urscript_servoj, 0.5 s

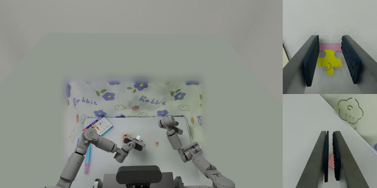R joints -46 96 65 -83 -33 120 46, 521 -353 110, 27 -60 -75, -71 -65 26, 4. L joints -11 109 -151 91 124 55 -100, 473 -22 16, 53 -31 -79, -50 -87 0, 27. Camera -101 11 1239, 68 -4 -74, -3 -100 2
servoj([-0.8018, 1.6795, 1.1360, -1.4466, -0.5785, 2.0962, 0.8090]) # right
rq_move(243) # right
servoj([-0.1986, 1.8950, -2.6351, 1.5915, 2.1599, 0.9659, -1.7436]) # left
rq_move(182) # left

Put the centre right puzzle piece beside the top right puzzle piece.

rq_move(245) # right
servoj([-0.3239, 1.9105, -2.6520, 1.5394, 1.8984, 0.7995, -1.4435]) # left
rq_move(201) # left
